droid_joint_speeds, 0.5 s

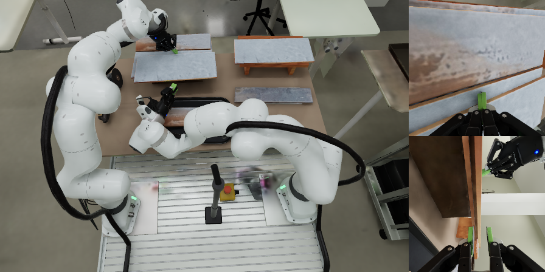R joints 65 48 11 -79 -90 76 40, 460 133 139, 88 -48 0, 1 1 100, 24. L joints -4 26 -11 -85 -27 118 1, 679 125 149, 0 -50 -87, -1 -87 50, 0. Camera -229 18 1069, 42 -1 -91, -6 -100 -2

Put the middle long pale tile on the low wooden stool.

[0.00, 0.00, 0.00, 0.00, 0.00, 0.00, 0.00, 0.73, 0.00, -0.09, -0.01, -0.14, -0.03, 0.05, 0.02, 1.00]
